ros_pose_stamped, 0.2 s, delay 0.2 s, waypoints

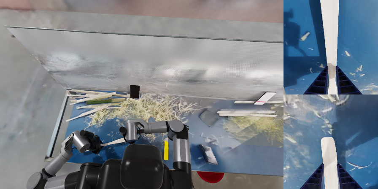R 255 64 36, 2 1 -100, -96 -29 -3, 26. L 190 268 43, 3 -20 -98, 95 30 -4, 17. Camera 75 -14 1197, 43 1 -90, 6 -100 2
right_pose: {position: {x: 0.2553, y: 0.0645, z: 0.0363}, orientation: {x: -0.802, y: 0.597, z: -0.006, w: 0.013}}
right_gripper: {position: 0.0257}
left_pose: {position: {x: 0.1897, y: 0.2680, z: 0.0433}, orientation: {x: 0.586, y: 0.804, z: -0.074, w: 0.071}}
left_gripper: {position: 0.0167}

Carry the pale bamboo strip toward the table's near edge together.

right_pose: {position: {x: 0.1705, y: 0.0597, z: 0.0363}, orientation: {x: -0.746, y: 0.666, z: -0.002, w: 0.000}}
right_gripper: {position: 0.0101}
left_pose: {position: {x: 0.1494, y: 0.2707, z: 0.0383}, orientation: {x: 0.661, y: 0.743, z: -0.092, w: 0.054}}
left_gripper: {position: 0.0026}
